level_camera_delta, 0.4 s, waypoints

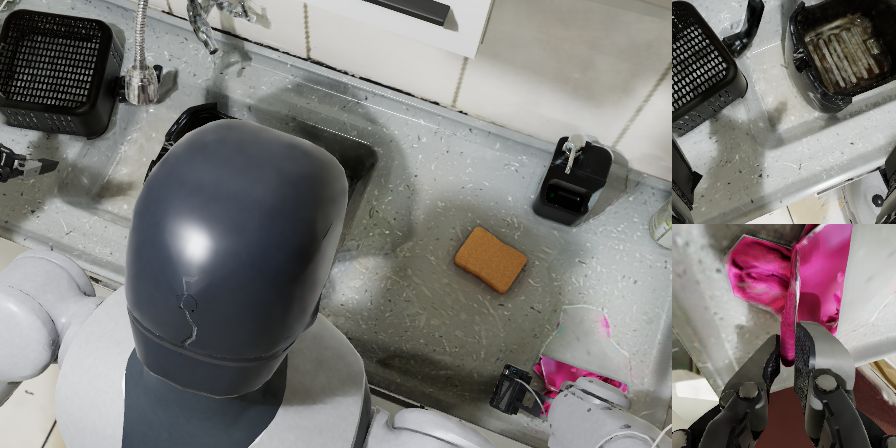R 368 1306 198, 18 95 25, 38 -30 87, 9. L -448 1095 553, 55 58 60, 72 2 -69, 121. Camera 1374, 0 94 35, 100 0 0

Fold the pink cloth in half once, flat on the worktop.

R497514489500502501491
